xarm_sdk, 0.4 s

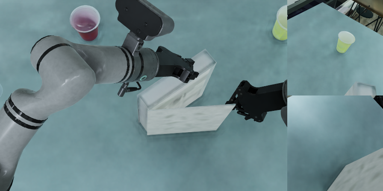R 307 -171 172, 18 62 -76, 72 44 53, 0. L 391 -96 230, 18 -67 -72, -82 -51 27, 0. Camera 119 43 951, 30 -5 -95, -18 -98 0
right.set_servo_cartesian([307.4, -170.6, 171.9, 144.9, -21.6, 136.0])
right.set_gripper_position(0)
left.set_servo_cartesian([390.8, -96.1, 230.3, 159.8, -39.5, -44.6])
left.set_gripper_position(0)

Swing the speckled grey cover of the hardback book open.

right.set_servo_cartesian([287.4, -173.6, 171.9, 145.0, -21.2, 135.2])
left.set_servo_cartesian([390.8, -93.3, 225.5, 160.2, -38.6, -44.7])
